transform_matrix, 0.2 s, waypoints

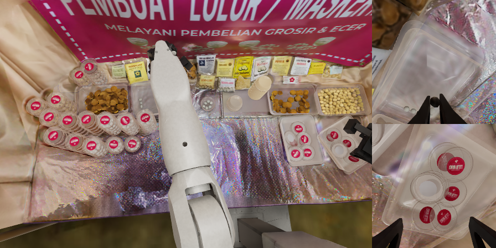R 378 -238 97, 6 -12 -99, 79 -60 12, 74. L 611 434 86, 2 1 -100, -80 -61 -2, 11. Base. Camera 273 393 775, 28 -4 -96, -3 -100 3
right matrix: 0.612 0.789 0.060 0.378 0.789 -0.603 -0.117 -0.238 -0.056 0.119 -0.991 0.097; gripper: 0.074
left matrix: 0.606 -0.795 0.022 0.611 -0.796 -0.606 0.009 0.434 0.006 -0.023 -1.000 0.086; gripper: 0.011
base: 0.000 0.000 0.000

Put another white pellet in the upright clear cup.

right matrix: 0.612 0.789 0.060 0.378 0.789 -0.603 -0.118 -0.238 -0.057 0.119 -0.991 0.097; gripper: 0.075
left matrix: 0.557 -0.830 0.005 0.596 -0.830 -0.557 -0.003 0.365 0.005 -0.002 -1.000 0.077; gripper: 0.009
base: 0.000 0.000 -0.001
